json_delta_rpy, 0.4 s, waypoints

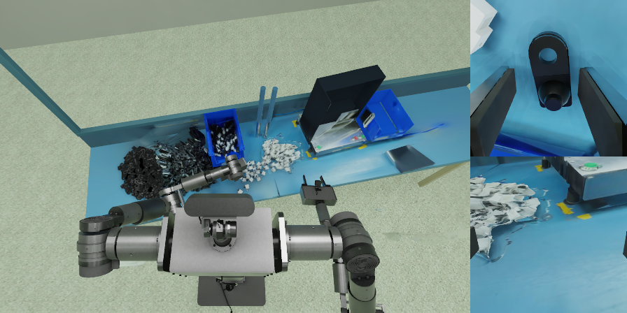R 372 -424 118, 93 -2 -36, -3 -100 -3, 80. L 433 -15 19, 16 0 -99, -45 89 -8, 34. Camera -121 -38 1332, 45 1 -89, 0 -100 -1

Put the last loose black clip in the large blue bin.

{"right": {"rotation": {"roll": -0.1, "pitch": 0.0, "yaw": 0.0}}, "left": {"position": {"x": -0.9, "y": 1.7, "z": -0.1}, "grip": 0.00}}
